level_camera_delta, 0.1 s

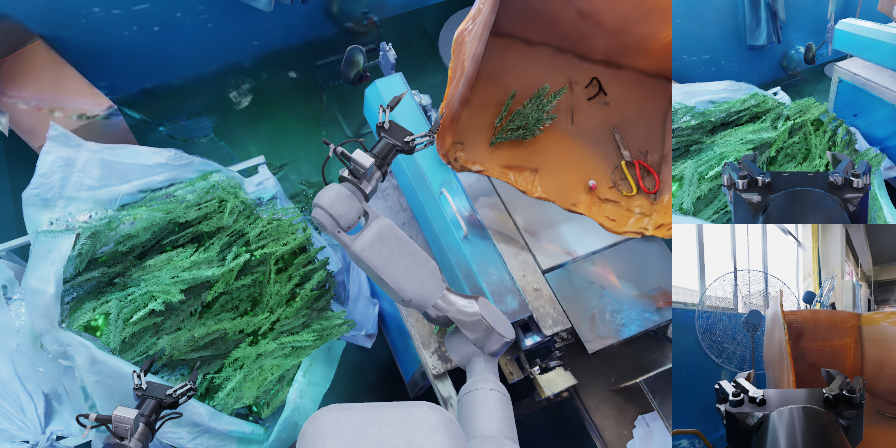R 177 933 703, 60 -5 80, 80 0 -60, 88. L -339 1193 234, 16 58 80, 98 2 -21, 88. Camera 1213, 0 91 42, 100 0 0

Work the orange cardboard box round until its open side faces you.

done
